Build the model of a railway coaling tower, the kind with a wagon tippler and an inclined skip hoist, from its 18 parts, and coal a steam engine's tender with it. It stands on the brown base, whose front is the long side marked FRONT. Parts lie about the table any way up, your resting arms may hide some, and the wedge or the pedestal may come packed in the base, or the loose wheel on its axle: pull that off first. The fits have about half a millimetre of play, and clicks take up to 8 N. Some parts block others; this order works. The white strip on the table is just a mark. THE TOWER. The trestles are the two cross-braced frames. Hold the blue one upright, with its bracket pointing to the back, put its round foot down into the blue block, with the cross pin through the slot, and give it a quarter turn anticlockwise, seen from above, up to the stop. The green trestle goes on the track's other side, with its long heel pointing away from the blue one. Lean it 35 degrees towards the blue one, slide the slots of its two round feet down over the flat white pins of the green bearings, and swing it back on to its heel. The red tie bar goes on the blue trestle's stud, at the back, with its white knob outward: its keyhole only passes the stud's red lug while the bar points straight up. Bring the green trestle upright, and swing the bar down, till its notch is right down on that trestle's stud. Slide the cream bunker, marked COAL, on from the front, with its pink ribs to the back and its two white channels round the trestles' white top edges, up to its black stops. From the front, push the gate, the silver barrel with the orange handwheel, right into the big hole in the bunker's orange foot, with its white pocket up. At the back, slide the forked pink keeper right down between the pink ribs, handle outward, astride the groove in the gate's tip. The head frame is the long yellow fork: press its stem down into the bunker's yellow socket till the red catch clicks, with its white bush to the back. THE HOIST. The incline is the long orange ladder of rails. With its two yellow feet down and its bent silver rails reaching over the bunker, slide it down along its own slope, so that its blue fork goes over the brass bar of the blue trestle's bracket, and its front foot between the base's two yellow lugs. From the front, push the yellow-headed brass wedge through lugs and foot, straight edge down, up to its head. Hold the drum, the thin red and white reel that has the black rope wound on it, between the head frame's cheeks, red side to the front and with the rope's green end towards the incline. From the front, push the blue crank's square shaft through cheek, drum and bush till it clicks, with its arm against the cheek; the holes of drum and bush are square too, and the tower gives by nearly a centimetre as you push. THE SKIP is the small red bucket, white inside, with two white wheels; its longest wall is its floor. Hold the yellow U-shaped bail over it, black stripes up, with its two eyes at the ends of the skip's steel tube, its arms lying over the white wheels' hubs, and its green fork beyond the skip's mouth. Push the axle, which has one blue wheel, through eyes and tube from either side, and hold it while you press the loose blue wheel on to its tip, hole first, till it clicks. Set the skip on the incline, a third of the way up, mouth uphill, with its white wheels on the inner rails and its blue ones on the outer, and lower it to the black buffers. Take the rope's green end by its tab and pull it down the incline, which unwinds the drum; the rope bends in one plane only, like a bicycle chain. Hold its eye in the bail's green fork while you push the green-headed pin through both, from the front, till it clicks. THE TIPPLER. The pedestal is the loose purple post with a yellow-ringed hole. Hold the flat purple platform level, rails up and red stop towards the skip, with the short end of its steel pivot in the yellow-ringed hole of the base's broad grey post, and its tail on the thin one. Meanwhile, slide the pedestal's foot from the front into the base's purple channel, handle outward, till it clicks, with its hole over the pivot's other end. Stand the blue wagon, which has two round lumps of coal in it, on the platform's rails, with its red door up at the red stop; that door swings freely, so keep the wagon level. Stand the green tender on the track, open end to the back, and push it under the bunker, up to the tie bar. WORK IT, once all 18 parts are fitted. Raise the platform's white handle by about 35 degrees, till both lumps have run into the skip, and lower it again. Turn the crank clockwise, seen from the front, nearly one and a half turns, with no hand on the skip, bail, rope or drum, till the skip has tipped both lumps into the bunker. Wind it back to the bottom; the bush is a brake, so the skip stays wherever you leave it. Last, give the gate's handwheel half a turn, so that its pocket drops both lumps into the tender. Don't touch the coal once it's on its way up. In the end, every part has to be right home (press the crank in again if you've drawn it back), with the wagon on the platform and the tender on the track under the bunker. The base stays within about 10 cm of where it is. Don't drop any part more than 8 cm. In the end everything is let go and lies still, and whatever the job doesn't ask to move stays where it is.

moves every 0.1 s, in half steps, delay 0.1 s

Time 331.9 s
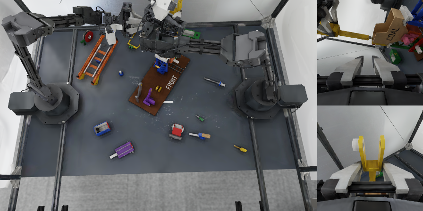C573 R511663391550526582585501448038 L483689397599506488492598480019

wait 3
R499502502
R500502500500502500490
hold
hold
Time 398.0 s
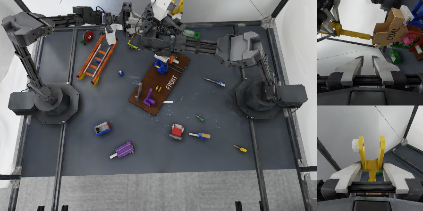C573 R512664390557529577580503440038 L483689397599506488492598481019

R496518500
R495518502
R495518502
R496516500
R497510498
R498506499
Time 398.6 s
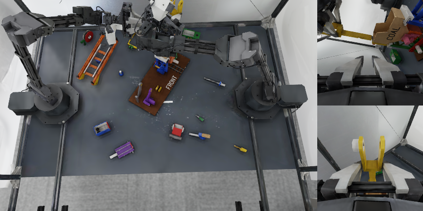C573 R511665390558528577579502439038 L483689397599506488492598481019

R498504499
hold
hold
hold
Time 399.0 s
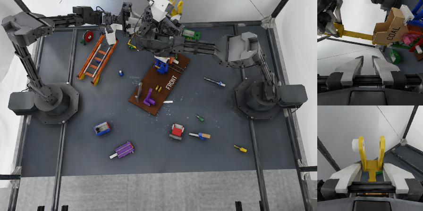C573 R511666390558529576579501439038 L483689397599506488492598481019

hold
R500500500
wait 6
R500502500
R501504503
R500506500
R500508500
R502508501
R502510501
R502512501
R502512501
R500500500
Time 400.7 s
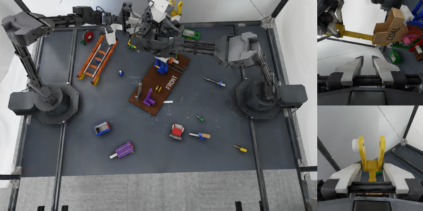C573 R511667391558528577579502439038 L483689397599506488492598481019

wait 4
R500506500
R499510502
R499512502
R500516500
R500518500
R498522499
R497526501
R497528501497498496490
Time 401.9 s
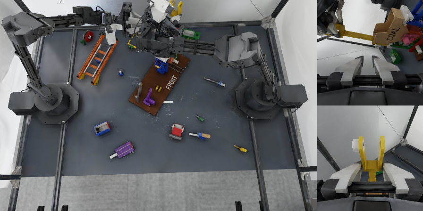C573 R511667391558527577579502439038 L483689397599506488492598481019

R497532501494498494490
R496534500492498493490
R500500500500500500490
hold
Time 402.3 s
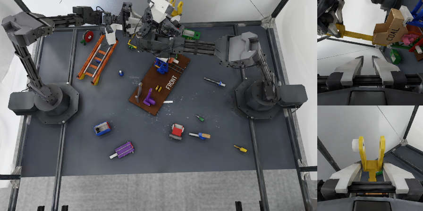C573 R511667391558527577580502440038 L483689397599506488492598481019

hold
R500504500
R500504500
R499504502500498500490
R498504499498496499490
R500504500500494500490
R500504500500494500490
R502504501
R501504498500496500490
R503504499500496500490
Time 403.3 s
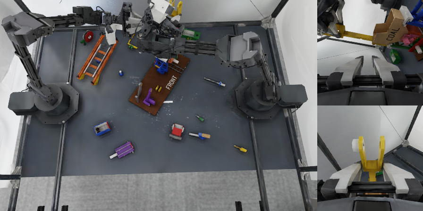C573 R511667391555527579582501442038 L483689397599506488492598481019

R501504498499494502490
R502504501
hold
R503502499
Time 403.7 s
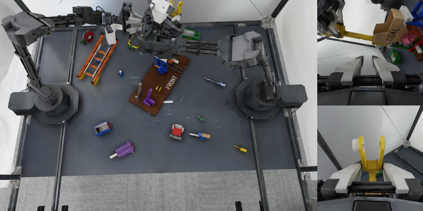C573 R511667391554527580583501444038 L483689397599506488492598481019

R503502499
R503504499
R501504498
R503504499
R503504499
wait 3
R501504498
R501504498500498500490
R504504497502496501490
R504502497
R504500497499494502490
R504492500
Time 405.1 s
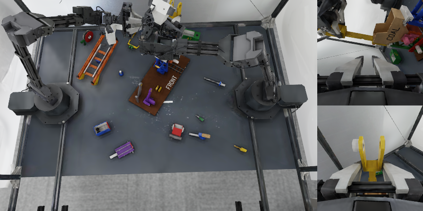C573 R511669391552527581584500446038 L483689397599506488492598481019

R505488498501496503490
R505488498
R507490499
R504492497
